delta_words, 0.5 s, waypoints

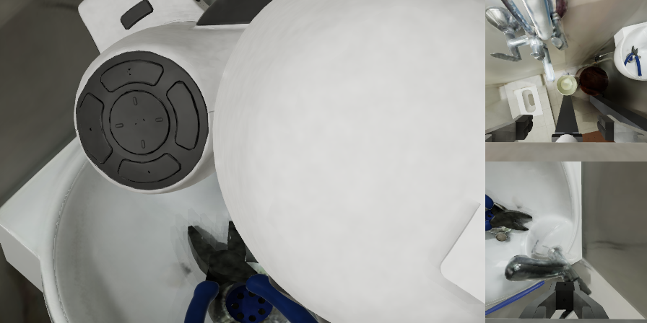R -5 685 505, 14 74 65, -58 -47 67, 0. L -216 456 -27, -1 100 -2, 79 2 61, 78. Camera 771, 1 85 53, 100 -1 0

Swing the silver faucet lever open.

R right 23 up 3 tipnear 2 ccw 8 tipright 8
